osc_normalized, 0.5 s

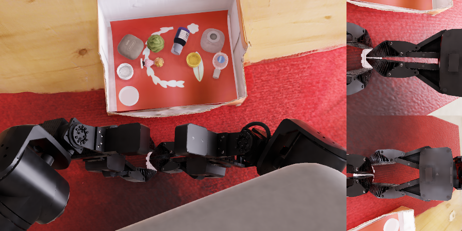R 291 45 31, 12 70 -70, 99 -17 0, 0. L 290 50 11, -9 -57 -82, -99 14 1, 35. Camera 152 21 907, 25 -3 -97, -11 -99 0

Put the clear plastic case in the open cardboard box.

[-0.008, -0.013, 0.035, -0.004, 0.001, 0.002, 0.72, 0.000, 0.004, 0.001, 0.000, 0.000, 0.000, 0.32]
